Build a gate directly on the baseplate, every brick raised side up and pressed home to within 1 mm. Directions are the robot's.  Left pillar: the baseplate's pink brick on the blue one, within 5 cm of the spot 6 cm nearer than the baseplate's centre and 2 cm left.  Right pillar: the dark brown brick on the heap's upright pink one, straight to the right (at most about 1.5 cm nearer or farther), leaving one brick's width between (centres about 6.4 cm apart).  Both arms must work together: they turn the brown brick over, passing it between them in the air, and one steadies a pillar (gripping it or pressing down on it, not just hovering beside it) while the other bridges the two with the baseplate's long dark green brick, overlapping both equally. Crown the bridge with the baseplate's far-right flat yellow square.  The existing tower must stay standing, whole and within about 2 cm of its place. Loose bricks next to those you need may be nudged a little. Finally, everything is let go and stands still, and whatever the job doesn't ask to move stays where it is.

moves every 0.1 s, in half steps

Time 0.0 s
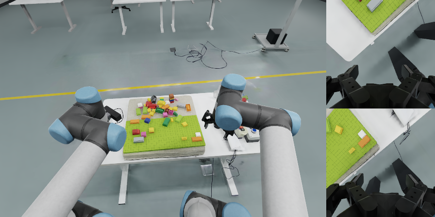C546 R556658362498600501580502440085 L430662352497600496579500439085

L507510510500506500500
L514518523500510500500
L531542550500524500465
L542560570501532499465
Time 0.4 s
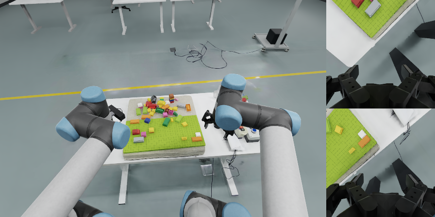C546 R556658362498600501580502440085 L434666358497600497573500432077

L553576585500542497466
L555578586500542497482
L556580588499544499500
L556578588500544500500
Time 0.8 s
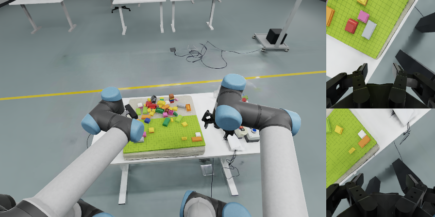C546 R556658362498600501580502440085 L444680375498600499553500415050

L555578589500544500500
L556578588499544499500
L555578589500542497500
L556578588500542497500
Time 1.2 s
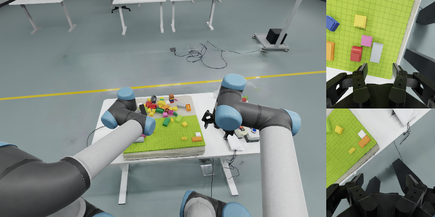C546 R556658362498600501580502440085 L454694391499600499527500404050

L551568579501538499500
L545560570500534500500
L532542547500524500500
L521530530499516499500
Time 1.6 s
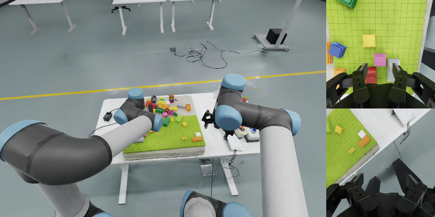C546 R556658362498600501580502440085 L462703403500600500508500400050

L508514511499508499500
L504506504
hold
hold
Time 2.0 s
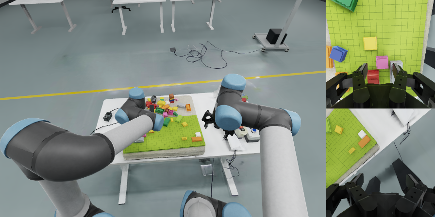C546 R556658362498600501580502440085 L463704404500600500506500400050

hold
L499502499500514500494
L497502497500526500494
L497502494500560500494
L496502493500584500500
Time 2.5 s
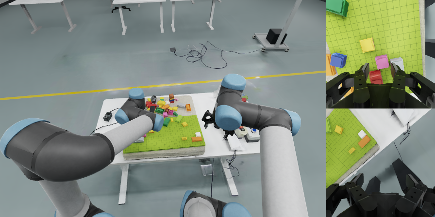C546 R556658362498600501580502440085 L463705404500600500482500402044

L496502493500606500500
L496502493500608500500
L496502490500610500500
L496502490500610500500
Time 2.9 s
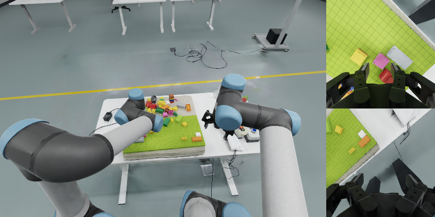C546 R556658362498600501580502440085 L462705403500600500423500436044

L495502491500600500500
L496502493500588500500
L497500494500560500500
L499500496500540500500
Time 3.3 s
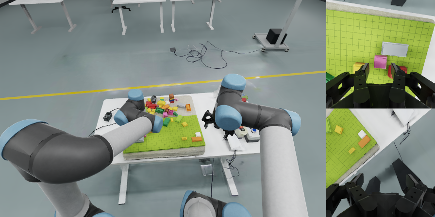C546 R556658362498600501580502440085 L462705402500600499402500482044

L499518496500516500500
L497536497501508501500
L497552497
L500554497
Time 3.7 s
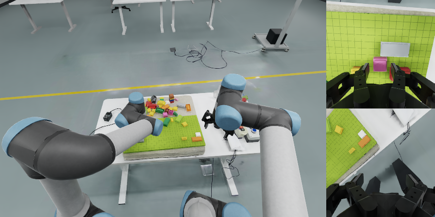C546 R556658362498600501580502440085 L462711402500600500401500487044

L499544496
L499532496
L497516497
L499510496
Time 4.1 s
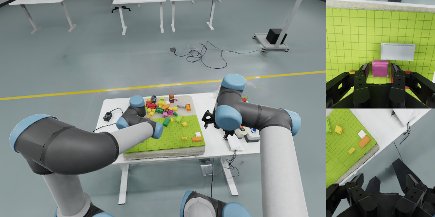C546 R556658362498600501580502440085 L462716402500600500401500487044

L499504496
L497504497
L499504499
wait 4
L499502499500500500460
L499502499500500500460
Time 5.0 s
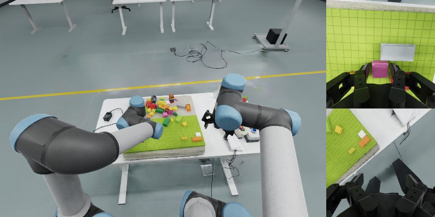C546 R556658362498600501580502440085 L462716401500600500401500488036

L499500499500500500460
L499500499500500500471
L499500499499500499470
L499500499499500499470
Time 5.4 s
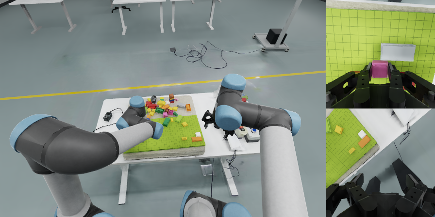C546 R556658362498600501580502440085 L462716402500600500401500488030

hold
hold
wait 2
L499480499
L499460499
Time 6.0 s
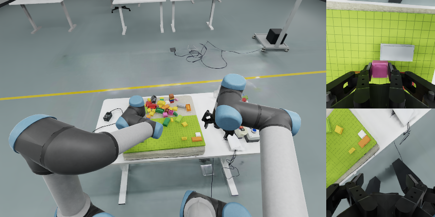C546 R556658362498600501580502440085 L462715401500600500401500488030

L504430518500480500490
L506414538501462501490
L513434568501434501490
L514466584501418501490
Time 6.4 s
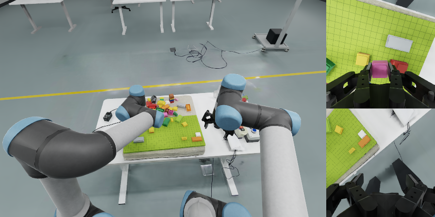C546 R556658362498600501580502440085 L463703409500600500408499461030

L515492594500408500490
L515496594500406500490
L514504589500412500490
L512512585500416500490
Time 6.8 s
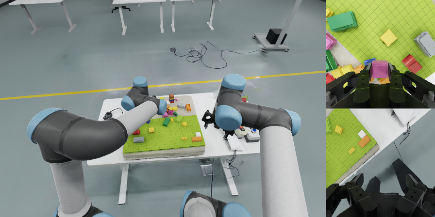C546 R556658362498600501580502440085 L466703426500600499445499416030

L509528555500446500490
L504542530500470500490
L501536507500494500490
L501522504
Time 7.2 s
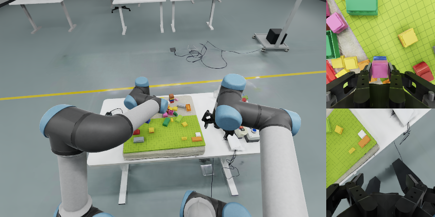C546 R556658362498600501580502440085 L466708432500600499462499408030

L501506501
L500504500
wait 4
L501506501
L501510499
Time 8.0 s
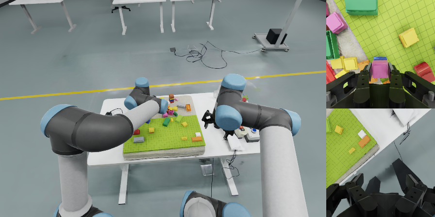C546 R556658362498600501580502440085 L466709432500600499461499408030

L501512499
L501510499
L501506499
L500504494
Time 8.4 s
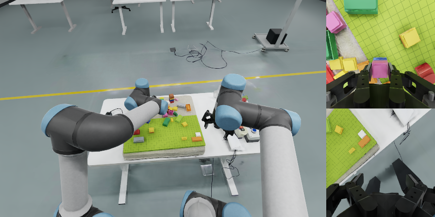C546 R556658362498600501580502440085 L466711432500600499462499408030

L503504494
L506502497
L506500503
L503500506
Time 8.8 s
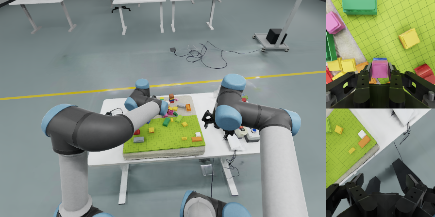C546 R556658362498600501580502440085 L467711431500600499462499408030

L500500506
L498500504
L496500501
L496500498
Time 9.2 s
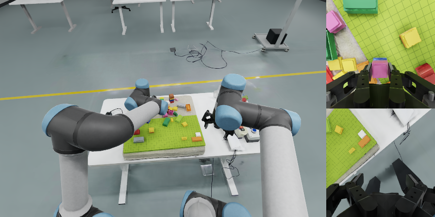C546 R556658362498600501580502440085 L466712432500600499462499408030

L497500497
L500498494
L503498494
L504498496
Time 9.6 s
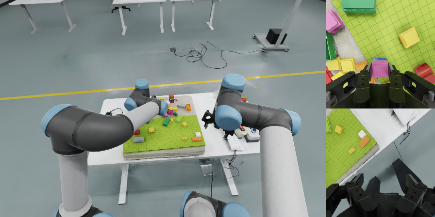C546 R556658362498600501580502440085 L466712431500600499462499408030

L504500499
hold
L501502501
L501504501
L501506501
L501506501
L500506500
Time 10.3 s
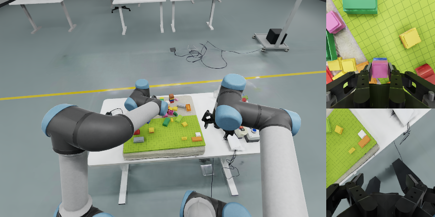C546 R556658362498600501580502440085 L466712432500600500462500408030

L500506500
L499506499
L500506497
L500506497
L499504499
L499504499
L500504497
L500506497
L500506497
L500504497
L500504497
L500506497
L500488497
L500470497
L510434482500494500490
L522410468501488501490
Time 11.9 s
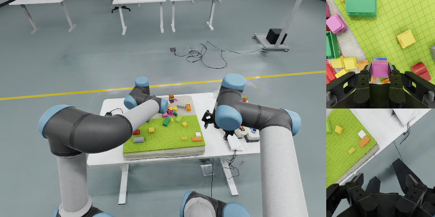C546 R556658362498600501580502440085 L467705430500600499464499407030

L545424432503474500490
L561456405500466500490
L572484387501460499490
L573488388500462500490
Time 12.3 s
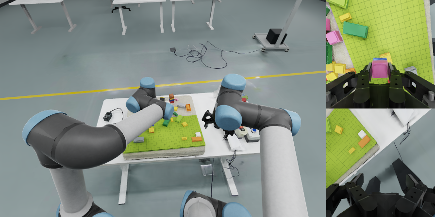C546 R556658362498600501580502440085 L478698413500600499484499401030

L573500388501462499490
L572508390500462500490
L553540419501472499490
L534566448501482501490
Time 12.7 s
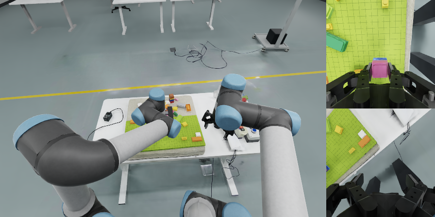C546 R556658362498600501580502440085 L489702395500600499505499400030

L515566481501492499490
L507550490
L501526499
L500516500
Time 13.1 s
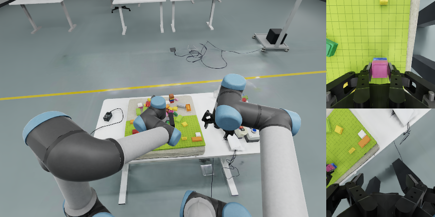C546 R556658362498600501580502440085 L490711393500600500508500400030

L500506500
L500506500
L500504500
hold
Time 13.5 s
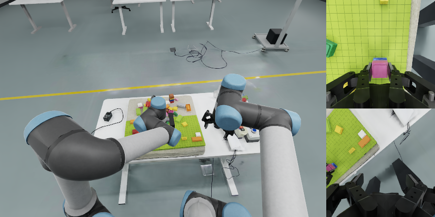C546 R556658362498600501580502440085 L490711394500600500508500400030

hold
hold
R490508515500496500500 L500502500501500501520
R480516528500492500500 L500500500501500501520
R456536564500482500465 L500482500500500500520
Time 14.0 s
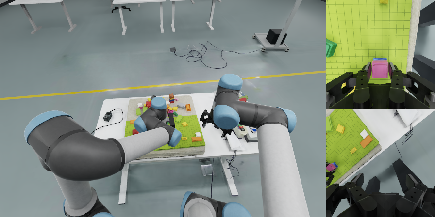C546 R553660365498600501582502443084 L490711393500600500508500400042

R440548588500476500465 L500460500500500500515
R424558609500472500468 L496416501506502492500
R423558610501472499483 L489384503513504485500
R423558613501470499500 L470384506531508462500
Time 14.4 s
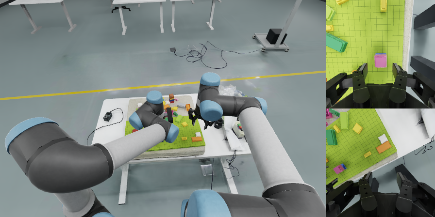C546 R540670384498600500591501458050 L488697394507600505506505400050

R423560613501470499500 L456404509544510444500
R423560613501470499500 L443424510557512429500
R421560614501470499500 L443430510558514428500
R423558613500470500500 L439434509560514426500
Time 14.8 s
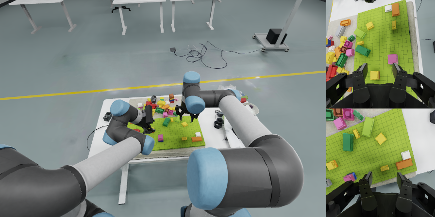C546 R528680401499600500596501474050 L480684395543585531507531405050

R421560614500470500500 L439434509558514428500
R423560613500470500500 L438436507557514426500
R421560614501468499500 L439438506558514428500
R421560614501468499500 L442446503552512433500
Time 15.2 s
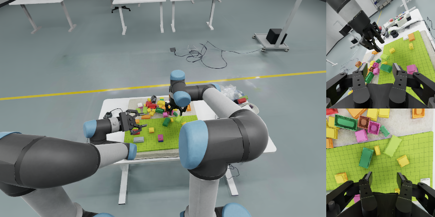C546 R512693424499600499600501495050 L468671397579533551523560424050

R420562613501468499500 L446450502548512440500
R427558603500472500500 L460466502533508457500
R434552593500474500500 L476478504520506472500
R455534566500482500500 L491488503509502489500
